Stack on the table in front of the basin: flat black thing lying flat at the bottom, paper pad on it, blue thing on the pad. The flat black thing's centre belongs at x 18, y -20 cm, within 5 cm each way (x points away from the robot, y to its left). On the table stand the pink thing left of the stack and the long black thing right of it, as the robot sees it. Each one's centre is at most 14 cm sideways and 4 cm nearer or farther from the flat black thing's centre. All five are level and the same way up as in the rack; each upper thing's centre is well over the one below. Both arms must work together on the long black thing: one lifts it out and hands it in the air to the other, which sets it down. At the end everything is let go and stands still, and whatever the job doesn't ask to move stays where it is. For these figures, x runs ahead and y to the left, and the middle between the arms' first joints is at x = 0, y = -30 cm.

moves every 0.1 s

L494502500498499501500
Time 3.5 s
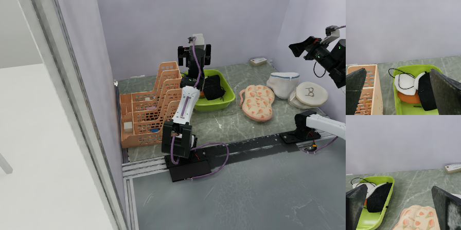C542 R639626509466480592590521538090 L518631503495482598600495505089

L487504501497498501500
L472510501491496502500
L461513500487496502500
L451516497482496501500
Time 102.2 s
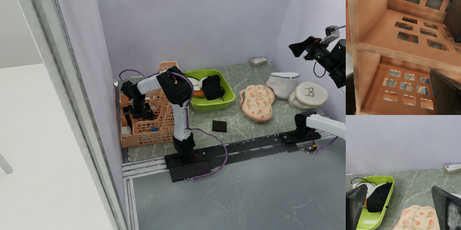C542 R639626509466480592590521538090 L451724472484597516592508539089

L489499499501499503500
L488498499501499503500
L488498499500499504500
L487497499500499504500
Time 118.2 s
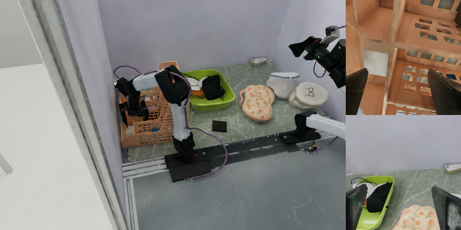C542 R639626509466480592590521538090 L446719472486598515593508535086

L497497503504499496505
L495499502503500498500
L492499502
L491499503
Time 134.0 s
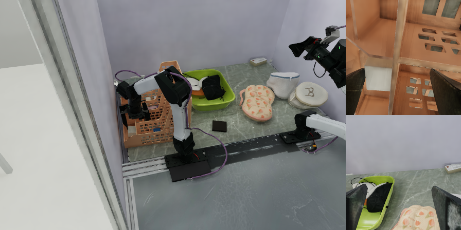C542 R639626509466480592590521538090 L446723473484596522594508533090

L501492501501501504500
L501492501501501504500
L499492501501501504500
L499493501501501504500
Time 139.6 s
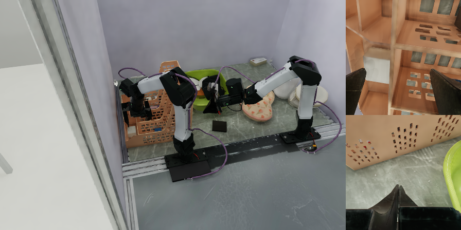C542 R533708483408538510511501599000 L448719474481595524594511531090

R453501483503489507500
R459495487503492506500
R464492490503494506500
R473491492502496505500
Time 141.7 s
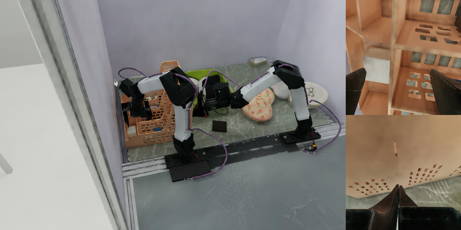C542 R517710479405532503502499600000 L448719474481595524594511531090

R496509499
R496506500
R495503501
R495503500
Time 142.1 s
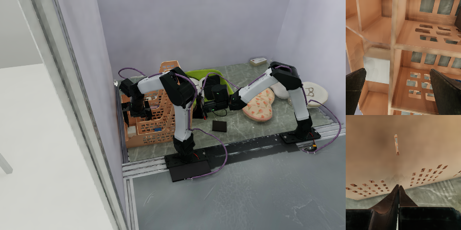C542 R516712479405532502502499600000 L448719474481595524594511531090

R495503500
R494502500
R494500500
R495500501
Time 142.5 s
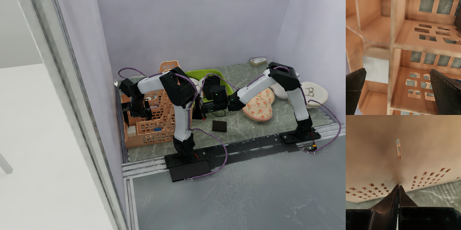C542 R514713478405532502501499600000 L448719474481595524594511531090

R495500500
R496499500
R497499500
hold
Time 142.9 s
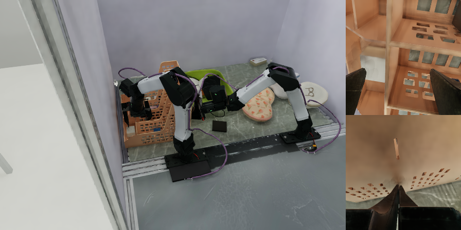C542 R513713478405532502501499600000 L448719474481595524594511531090

hold
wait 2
L497501498500499500500
L495501496499498500500
L492501496499497499500
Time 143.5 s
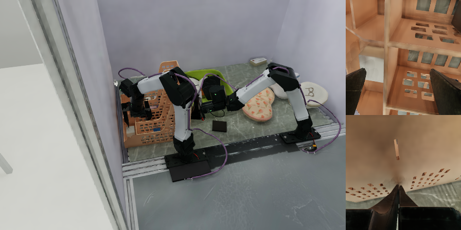C542 R513713478405532502502499600000 L448720474481595524594511531090

L489501496498497499500
L488501495498497499500
L491501494497497499500
L494502493497497498500
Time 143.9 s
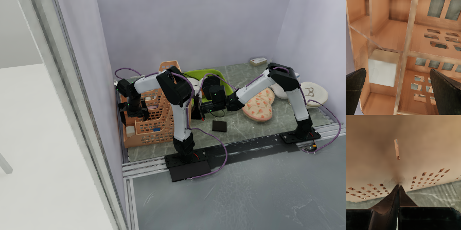C542 R513713478405532502502499600000 L444720474481595524594511533090

L496501493497498498500
L498502492497498498500
L500504491497498498500
L502505492497499498500
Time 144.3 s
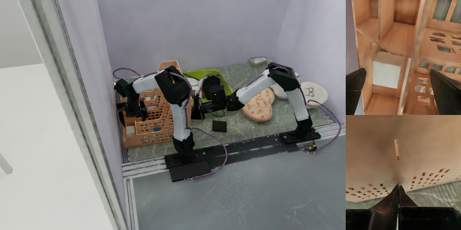C542 R513713478405532502502499600000 L443720474481595523593511534090

L503506493497499498500
L503506494498499498500
L503507494
L503507494
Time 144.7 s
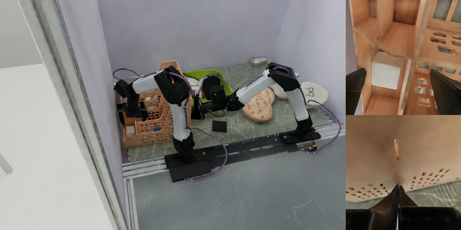C542 R513713478405532502502499600000 L443721474481596523593510534090

L503509494
L504510495
L506511497498500499500
L508511496
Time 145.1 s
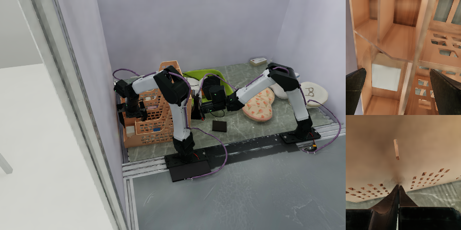C542 R513713478405532502502499600000 L442721474481595523593510534090

L508511495
L509510494497499498500
L511509495498498496500
L513509495497497495500
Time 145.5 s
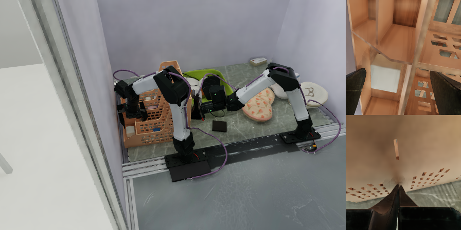C542 R513713478405532502502499600000 L442722474481595523593510534090

L515509495497496494500
L516508495497496494500
L517507495498497494500
L517506494497497495500
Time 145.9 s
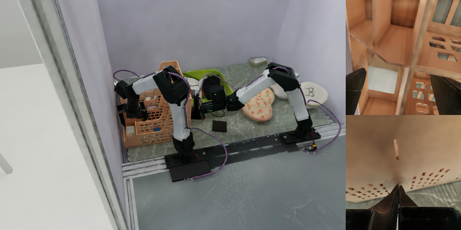C542 R513713478405532502502499600000 L443723475482596523593509536090

L518506493497497496500
L517506493497498496500
L516506492497498496500
L514505492497498496500
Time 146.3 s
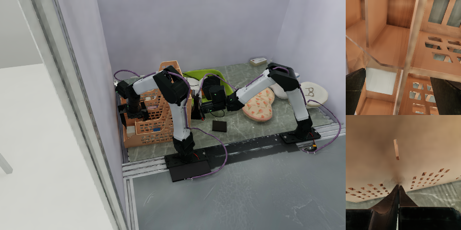C542 R513713478405532502502499600000 L444723475482596523593509536090

L513504492497498497500
L513504492497498497500
L512503492497498497500
L508500494498498498500
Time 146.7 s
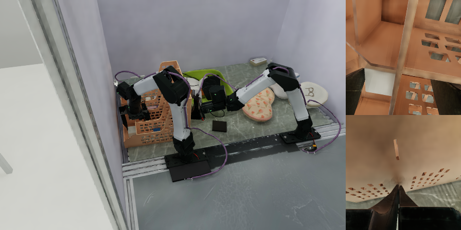C542 R513713478405532502502499600000 L446725474483596521593508537090

L505499496
L505499497
L505500497
L505501498
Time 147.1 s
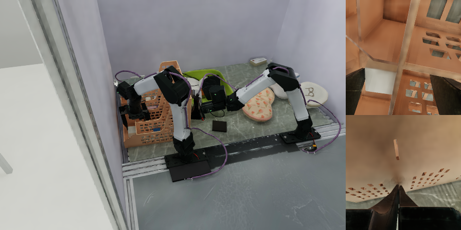C542 R513713478405532502502499600000 L446724474482596521592509538090

L505501498
L505502498
L505502498
L505502498
L505501498
L505501498
L505501498
L504501498
L504502498
L504500498
L504498498500500499500
L504497498
L504495498501500500500
L504495499
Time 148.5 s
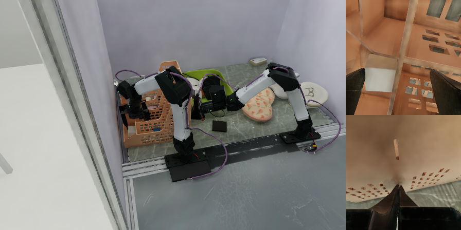C542 R513713478405532502502499600000 L446722473481596521592510538090

L504495499501501500500
L505495500501501500500
L505495500502501500500
L505495501
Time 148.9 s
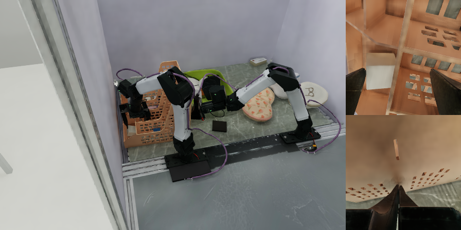C542 R513713478405532502502499600000 L446720473480595522592511538090

L505496501502501500500
L504496502
L503497503502502501500
L503497504502502501500
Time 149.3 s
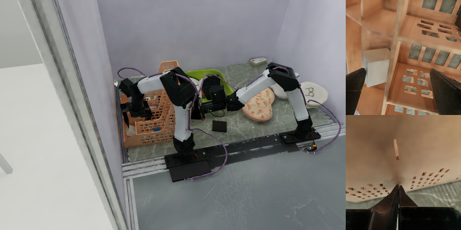C542 R513713478405532502502499600000 L448718472479595522592511538090

L502498504503502501500
L501498505503503501500
L500499505503503501500
L499501506503503502500
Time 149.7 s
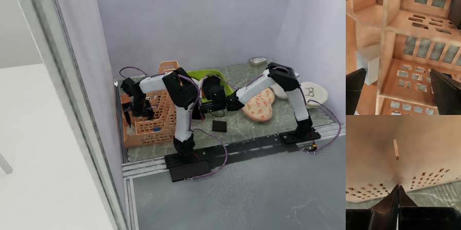C542 R513713478405532502502499600000 L451717472480595523592510537090

L497502507503503502500
L495502507503503503500
L492503508503502503500
L487501507502502505500
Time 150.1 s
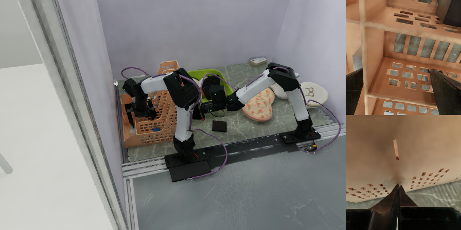C542 R513713478405532502502499600000 L455718472484596524593506536090

L484499506502502506500
L482499506502502507500
L482499506502502507500
L482499506502502507500
L482499506502501507500
L484499505501501506500
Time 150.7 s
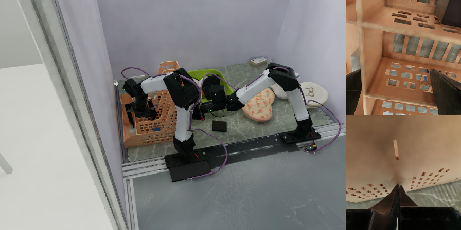C542 R513713478405532502502499600000 L455718472484596524593506536090

L485499505501501506500
L487499506501501505500
L489497505502500504500
L492497505502500503500
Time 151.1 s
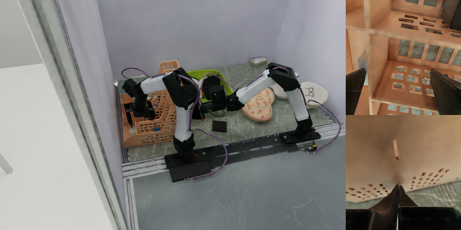C542 R513713478405532502502499600000 L452719473481595524593510534090

L495497504502500502500
L497497503
L498497502
L499497501
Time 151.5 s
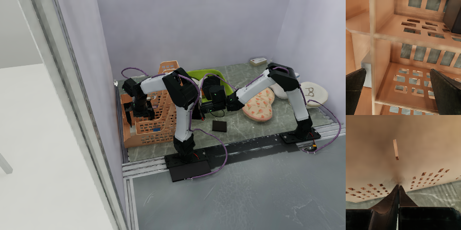C542 R513713478405532502502499600000 L451719473480595524593511534090

L499498501
L499498501
L499498501
L499498501
L500498501
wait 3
L502500500
L503501500
L504502500
L504502500
L504503500500500498500
L504503500
L504504500
L504504500
L504504500
L504504500
L504504500
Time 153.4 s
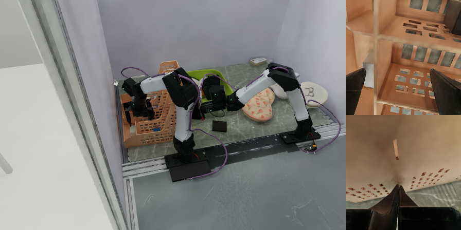C542 R513713478405532502502499600000 L451718474480595525593511534090

L503504500
L503504500
L503503499
L502502499
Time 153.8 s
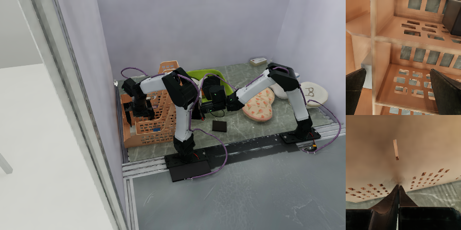C542 R513713478405532502502499600000 L451719474481595525593510534090

L502502499
L502502499
L502502499
L502502499
L501501499
L501501499
L501501499
L501501499
L501501499
L501501499
L501502499499500500500
L501502499
L500503497498499499500
L498503495
L497503495
L498503496
L496503496498498499500
L495503496
L494503496
L493502496
L492502496498497499500
L492502496498497499500
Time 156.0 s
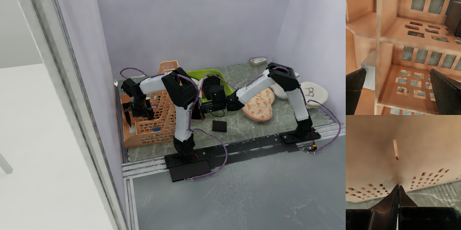C542 R513713478405532502502499600000 L450719474480595525593510535090

L492502496498497499500
L493502496498498499500
L495502496498498498500
L497502496498499498500
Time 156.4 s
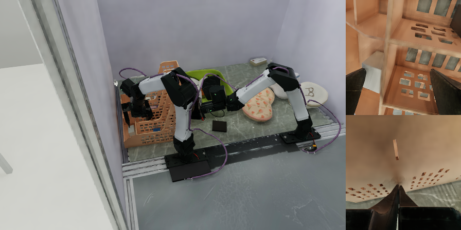C542 R513713478405532502502499600000 L449719474479594525592511537090

L498502496498499498500
L499502497498499498500
L499502497498499498500
L499502497498499498500
L501502497
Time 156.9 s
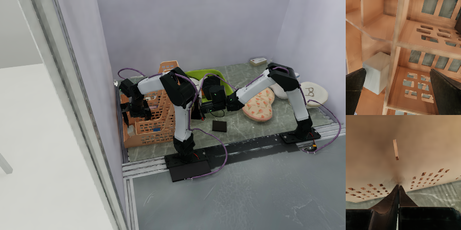C542 R513713478405532502502499600000 L447719473478595525592511538090

L503501498
L504501498
L504500498
L504500498
L504500498
L504500498
L503500498
L502501498
L500501498
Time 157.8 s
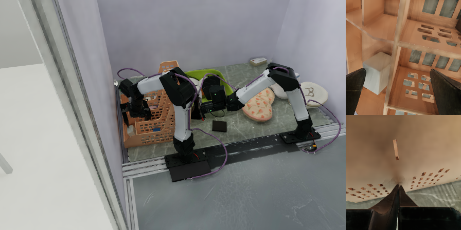C542 R513713478405532502502499600000 L447719473479595524592511538090

L499501499
L497502499499499499500
L496502499
L495502499
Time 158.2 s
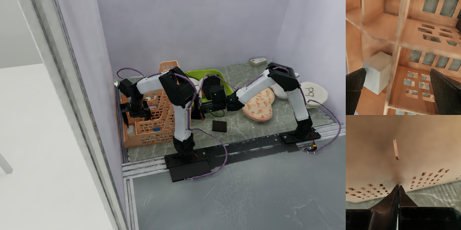C542 R513713478405532502502499600000 L447719473480595523592510538090

L495503499
L496502499
L497502499
L497502500
L497502500
L497502500
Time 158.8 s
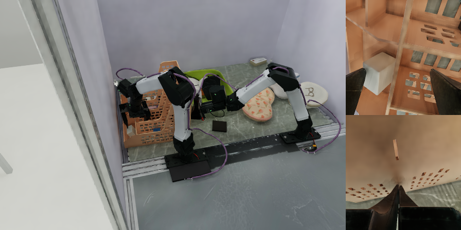C542 R513713478405532502502499600000 L446720473480595523592510539090

L498502500
L499502500
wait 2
L498501500500499500500
L498501500
L497501500
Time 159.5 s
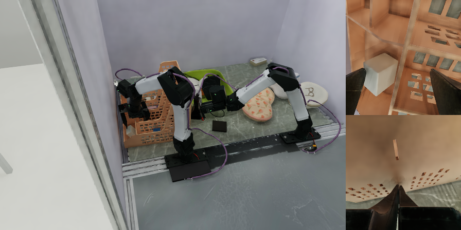C542 R513713478405532502502499600000 L445720472479595523591511539090

L497501501
L497501501500499499500
L494498503
L495495505
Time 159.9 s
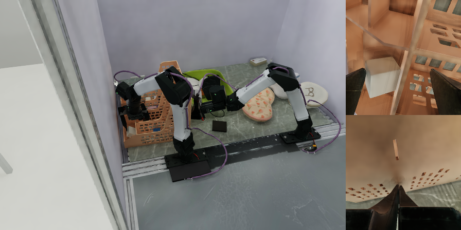C542 R513713478405532502502499600000 L445723471482596520591509540090

L494493506503499501500
L494490507504499502500
L494490507504499502500
L494489507504499503500
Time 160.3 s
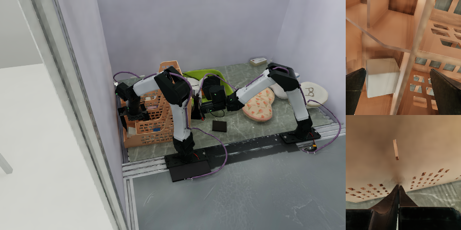C542 R513713478405532502502499600000 L445723471483596520591508540090

L494489507503499503500
L494489507503499503500
L494490507503499503500
L493492507503500504500
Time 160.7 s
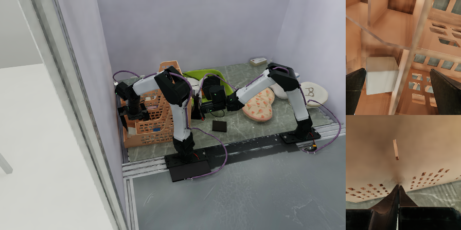C542 R513713478405532502502499600000 L446722471484597520591507541090

L494493505502500504500
L494494505502501504500
L493494504502501504500
L493494504502500504500
